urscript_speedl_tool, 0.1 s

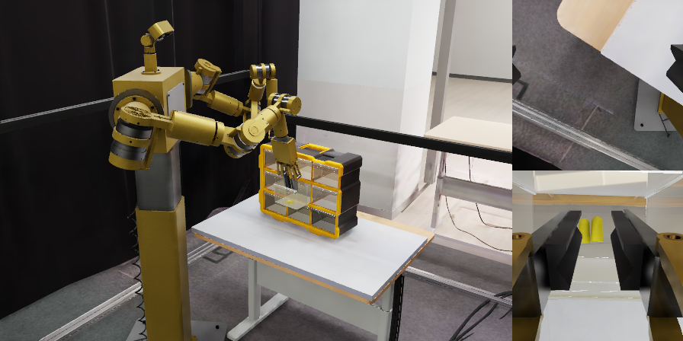R 139 735 1814, 20 96 21, 76 -1 -65, 21. L 81 724 2259, 3 100 -2, -8 -2 -100, 91. Camera 921, 0 34 94, 100 0 0

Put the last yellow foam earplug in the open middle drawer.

speedl(in_tool([0.014, 0.010, -0.179, -0.02, 0.00, -0.03]), a=5) # right
rq_move(186) # right
speedl(in_tool([0.000, 0.000, 0.000, 0.00, 0.00, 0.00]), a=5) # left
rq_move(0) # left
